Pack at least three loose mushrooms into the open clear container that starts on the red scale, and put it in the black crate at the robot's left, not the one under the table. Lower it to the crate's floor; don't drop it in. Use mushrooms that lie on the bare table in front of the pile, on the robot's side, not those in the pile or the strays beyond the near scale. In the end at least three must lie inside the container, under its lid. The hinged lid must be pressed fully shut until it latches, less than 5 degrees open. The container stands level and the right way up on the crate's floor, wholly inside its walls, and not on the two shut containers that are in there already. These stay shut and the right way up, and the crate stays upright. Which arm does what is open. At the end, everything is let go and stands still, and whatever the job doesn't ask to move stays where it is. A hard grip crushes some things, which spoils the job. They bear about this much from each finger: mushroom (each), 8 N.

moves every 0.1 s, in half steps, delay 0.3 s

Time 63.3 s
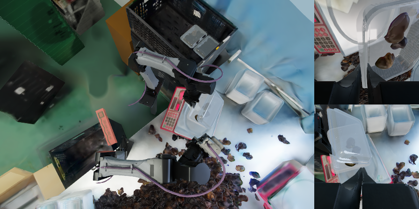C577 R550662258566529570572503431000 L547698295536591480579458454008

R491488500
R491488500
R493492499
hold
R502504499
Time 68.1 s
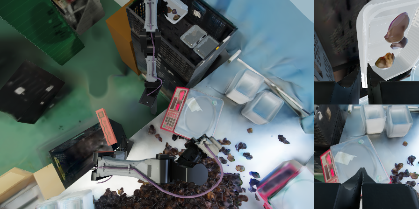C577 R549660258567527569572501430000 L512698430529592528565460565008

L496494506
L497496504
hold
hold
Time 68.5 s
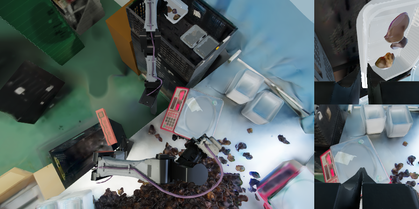C577 R549660258567527569572501430000 L512698430529591528565459564008

hold
hold
hold
hold
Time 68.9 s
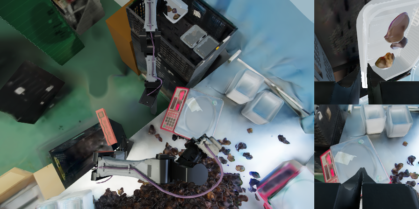C577 R549660258567527569572501430000 L512697430530591529565459563008

L503522521
L509544540
L509548540
L513564536494500501493
L518572536493500499493
L520582541493498499493
L520592532491498500493
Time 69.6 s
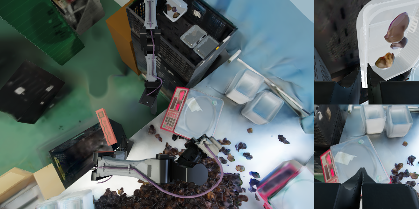C577 R549660258567527569572501430000 L512701437530590531565457562008

L522596523491498500493
L521596516491500500493
L518600509491500500493
L517604503492500502493
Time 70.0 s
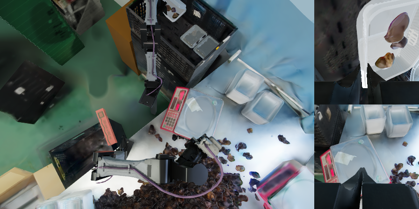C577 R549660258567527569572501430000 L513712445530590532565456562008

L517604498489500501493
L517604494489500501493
L515606495492498502493
L514596488490498503493
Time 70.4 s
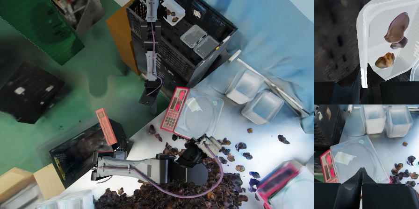C577 R549660258567527569572501430000 L514724449530590533565456562008

L514596484490498503493
L513598485492500502493
L511578481492500502493
L510568480490500503493
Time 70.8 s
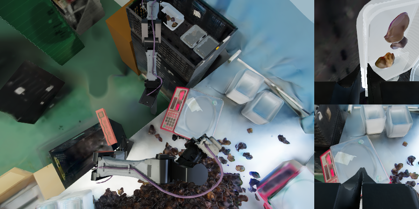C577 R549660258567527569572501430000 L514740451531590532565456562008

L510560484494500501493
L511556486
L510558480492498502493
L510544480492498502493
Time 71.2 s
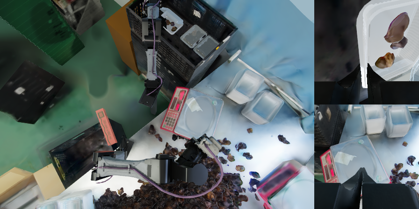C577 R549660258567527569572501430000 L515750451531590531565456562008

L511530481492500502493
L510524484495500503518
L510522484495500503518
L510520484495500503514
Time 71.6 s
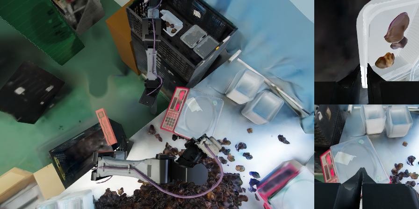C577 R549660258567527569572501430000 L515755450531590531565457563008

L510522484495498503500
L508520485
L504512489
L493484490
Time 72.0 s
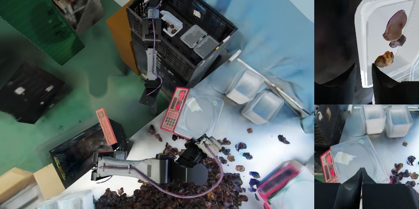C577 R549660258567527569572501430000 L515756450531590530565457563024

L485462487
L480436483
L478410486
L480366501511500499500
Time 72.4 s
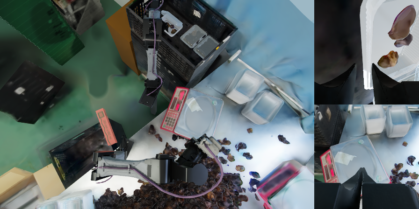C577 R549660258567527569572501430000 L516757447530591527565459564024

L481336516517500498500
L484362530522502500500
L487366529524502499500
L487372515516502501500
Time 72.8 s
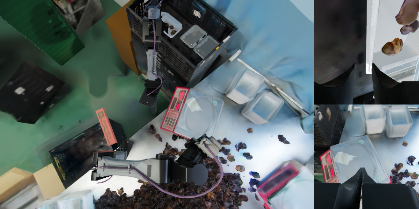C577 R549660258567527569572501430000 L515750441530593519565465568024

L487394515516500501500
L488422521520500499500
L487448511513500500500
L487454506512500501500
